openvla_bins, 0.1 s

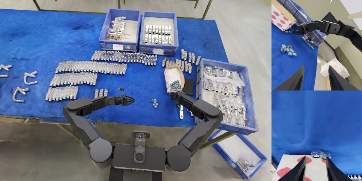R 343 50 1359, -5 7 100, -99 9 -6, 35. L -21 78 1183, 100 -1 4, 4 24 -97, 44. Camera 1220, 1 -52 -86

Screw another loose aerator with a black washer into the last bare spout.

128 129 131 127 128 128 91 128 128 128 128 128 128 113
